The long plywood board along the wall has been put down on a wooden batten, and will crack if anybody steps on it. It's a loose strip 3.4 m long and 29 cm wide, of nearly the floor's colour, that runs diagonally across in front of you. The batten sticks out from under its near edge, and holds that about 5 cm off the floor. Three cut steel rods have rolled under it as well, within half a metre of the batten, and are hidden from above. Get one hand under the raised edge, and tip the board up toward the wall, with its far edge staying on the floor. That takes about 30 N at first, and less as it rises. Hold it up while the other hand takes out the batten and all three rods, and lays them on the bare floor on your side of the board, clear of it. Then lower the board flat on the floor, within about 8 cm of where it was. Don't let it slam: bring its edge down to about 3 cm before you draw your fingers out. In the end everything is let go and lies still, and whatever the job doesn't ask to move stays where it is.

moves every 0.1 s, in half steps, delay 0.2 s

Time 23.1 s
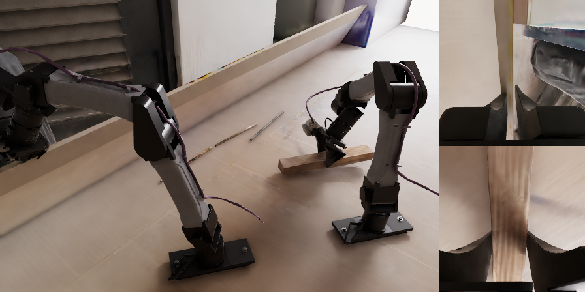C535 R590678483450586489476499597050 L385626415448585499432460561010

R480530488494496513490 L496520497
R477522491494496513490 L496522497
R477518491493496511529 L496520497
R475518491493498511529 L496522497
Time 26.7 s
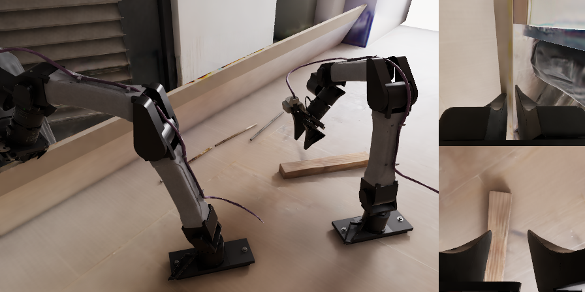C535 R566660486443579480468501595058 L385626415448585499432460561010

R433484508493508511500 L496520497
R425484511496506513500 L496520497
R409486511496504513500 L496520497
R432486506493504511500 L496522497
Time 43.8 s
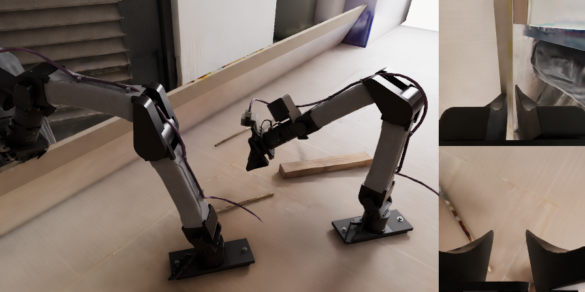C535 R523668467421561510519508598052 L385626415448585499432460561010

R525474622500562502500 L496520497
R529478621498564502500 L496520497
R529478619498564500500 L496520497
R531476621498564500500 L496520497
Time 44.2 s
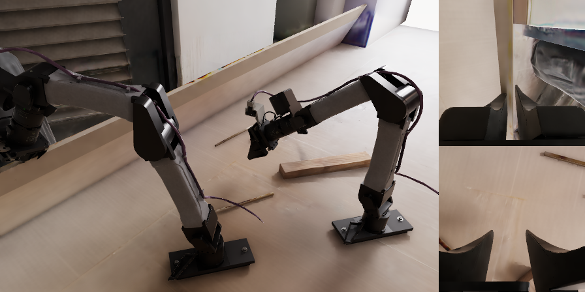C535 R528668483430564532548508587052 L385626415448585499432460561010

R533476621500564500500 L496520497
R537476620500564502500 L496520497
R539478618500566500500 L496520497
R539478618502566500500 L496520497
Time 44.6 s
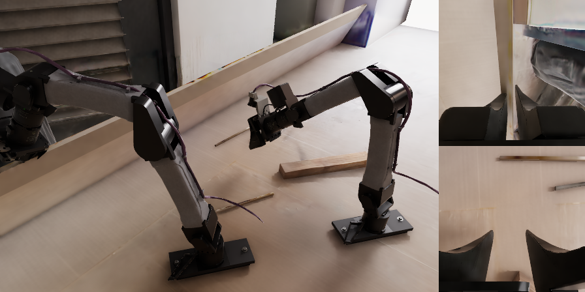C535 R532668497444567548570508571052 L385626415448585499432460561010

R539476620502566502500 L496522497
R543476620504566501500 L496522497
R545476619504566501500 L496520497
R545476617504566501500 L496520497
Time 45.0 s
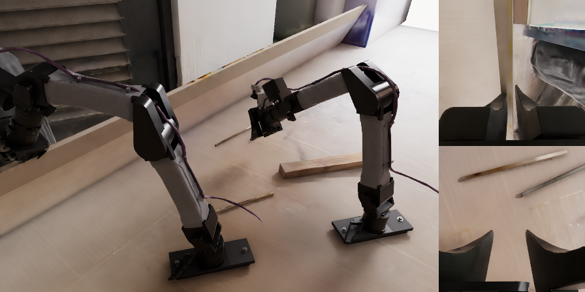C535 R536669511462571559587506549052 L385626415448585499432460561010

R545476617504566501500 L496520497
R547474617506566501500 L496520497
R547474617508566501500 L496520497
R546478615508566501500 L496520497
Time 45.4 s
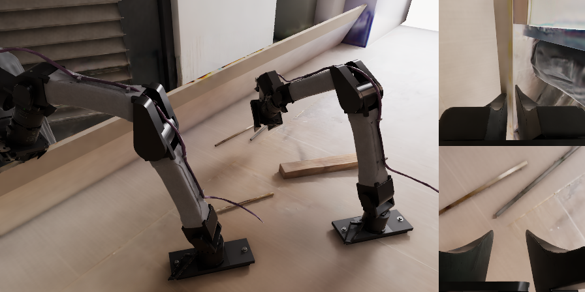C535 R540669525483574565597503522052 L385626415448585499432460561010

R546482611510562501500 L496520497
R539482586510548503500 L496520497
R537486574512542503500 L496520497
R535488568510538503500 L496520497
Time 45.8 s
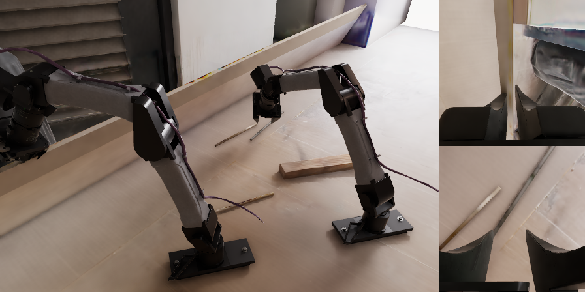C535 R544670538503576565600499496052 L385626415448585499432460561010

R533490569510536503500 L496520497
R531492559510530503500 L496520497
R530492551510528503500 L496520497
R528490547510524503500 L496520497
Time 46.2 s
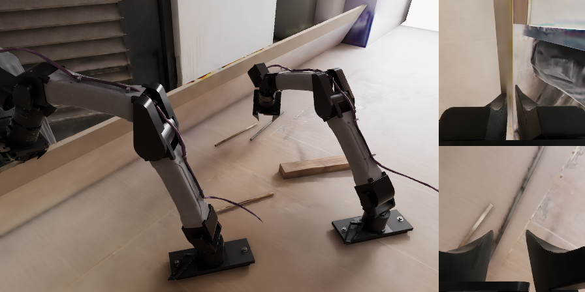C535 R546672545513576564598497483052 L385626415448585499432460561010

R526490545510522503500 L496520497
R527492543508522501500 L496520497
R527492541508522501500 L496520497
R527492541510520503500 L496522497
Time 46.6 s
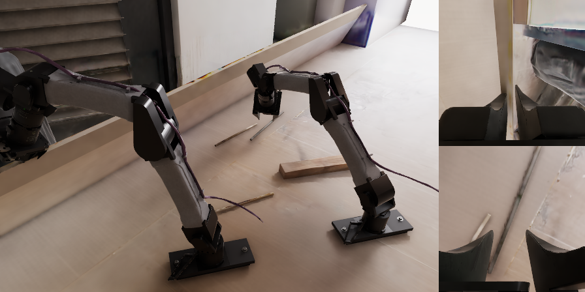C535 R547673549517575564597497477052 L385626415448585499432460561010

R527490539510520503500 L496520497
R528488533508518501500 L496520497
R524486529510514501500 L496520497
R523486525510512503500 L496520497
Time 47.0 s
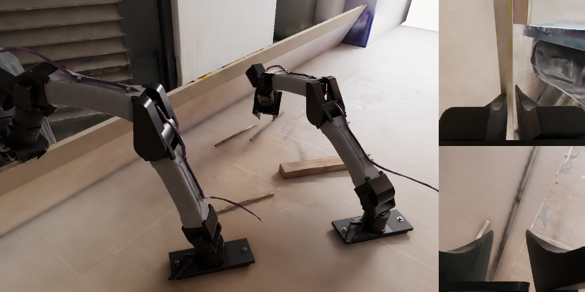C535 R548674551521575562596496472052 L385626415448585499432460561010

R521486526508512503500 L496520497
R523486523508512501500 L496520497
R523486523508512501500 L496520497
R520490518506510501500 L496520497
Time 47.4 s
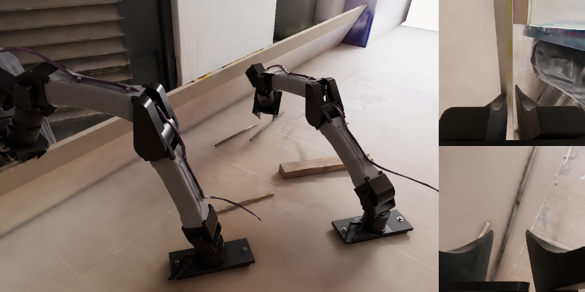C535 R548674552522575562595497470052 L385626415448585499432460561010

R512494513504506501500 L496520497
R503498506 L496520497
L496520497
L496520497
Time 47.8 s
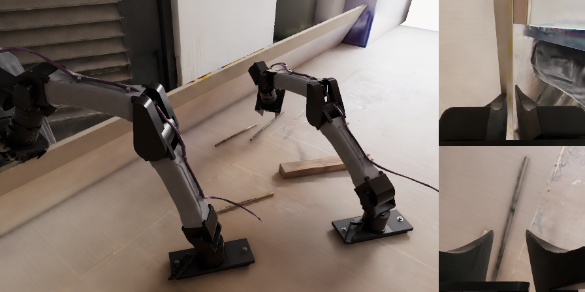C535 R551672555525573563594498466052 L385626415448585499432460561010

L496520497
L496520497
R498522498 L496520497
R498540498 L496520497
R501552492 L496520497
R506554485494498497500 L496520497
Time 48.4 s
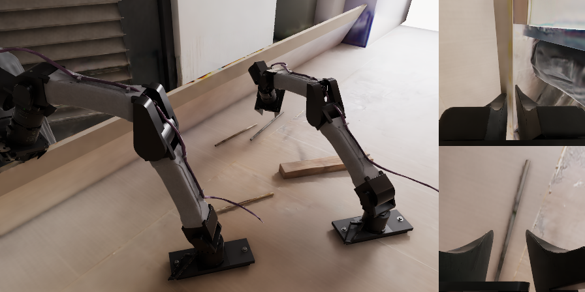C535 R551672556524572565594499466052 L385626415448585499432460561010

R503546490 L496520497
R504542487494498497500 L496520497
R503534490 L496520497
R503534490 L496520497
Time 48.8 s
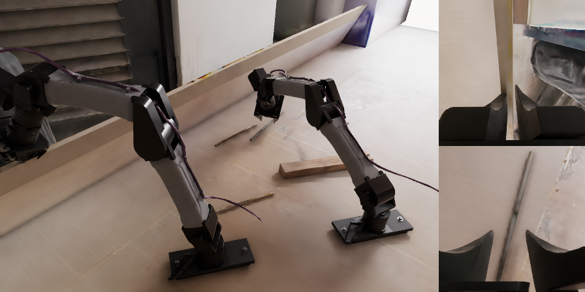C535 R551679556524572565594500466052 L385626415448585499432460561010

R504540487494498497500 L496520497
R505544489494498497500 L496520497
R503544490494498497500 L496522497
R503540490494498497500 L496520497
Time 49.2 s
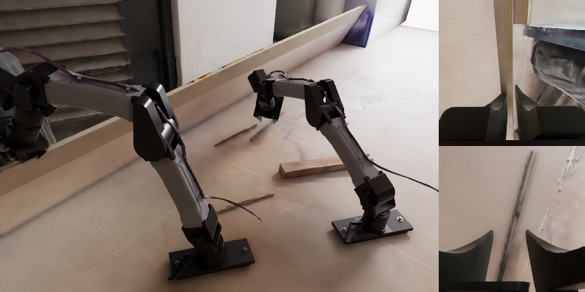C535 R550681557523572566594501466052 L385626415448585499432460561010

R505534489494498497500 L496520497
R504530487494498497500 L496520497
R504526487494498497500 L496520497
R504526487493498495500 L496520497
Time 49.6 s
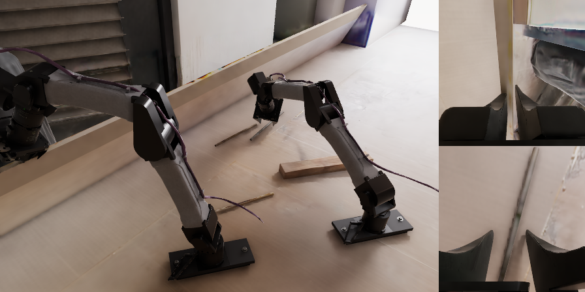C535 R550683557523571566594501466052 L385626415448585499432460561010

R504526487494498497500 L496520497
R504524487494498497500 L496520497
R504522487494498497500 L496520497
R504522485492498497500 L496520497
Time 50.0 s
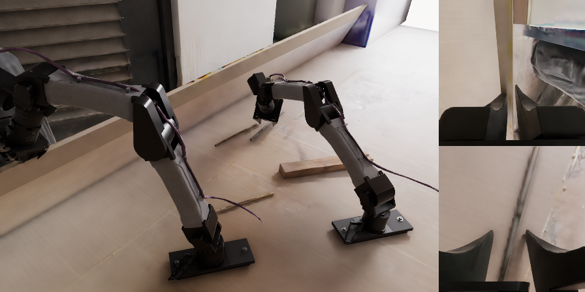C535 R550683558524571566594501465052 L385626415448585499432460561010

R504522485492498497500 L496520497
R502522486492498497500 L496520497
R502522486492498497500 L496520497
R503520488492498499500 L496520497
R503520488492498499500 L496522497
R501520490494498499500 L496520497
R501520488494498499500 L496520497
R503520488494498499500 L496520497
R501520488492498499500 L496520497
R499520490492498499500 L496520497
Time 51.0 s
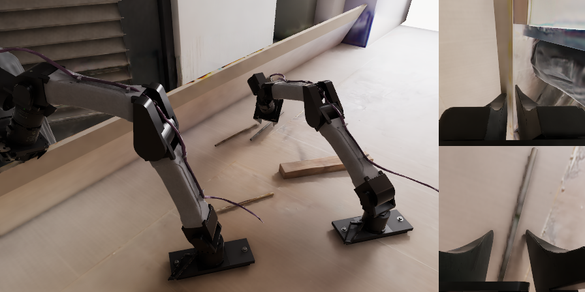C535 R551683558524571566594500465052 L385626415448585499432460561010

R499518492494498501500 L496520497
R497518492494498501500 L496520497
R499518492494498501500 L496520497
R499518492494498501500 L496520497
R499518492494498499500 L496520497
R499516492 L496520497
R499516492 L496520497
R497516494 L496520497
R497516494 L496520497
